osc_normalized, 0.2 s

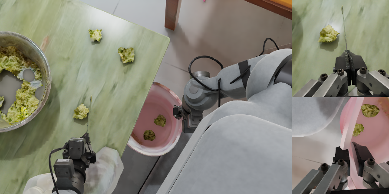R 116 -177 415, 7 15 -99, 83 55 14, 11. L 329 48 605, 29 -56 -78, -86 -51 5, 1. Camera 141 11 1707, 9 -14 -99, -85 -53 0

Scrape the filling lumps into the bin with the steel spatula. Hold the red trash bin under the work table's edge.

[0.000, 0.000, 0.000, 0.000, 0.000, 0.000, 1.00, 0.117, 0.106, 0.027, 0.043, -0.042, 0.034, 1.00]
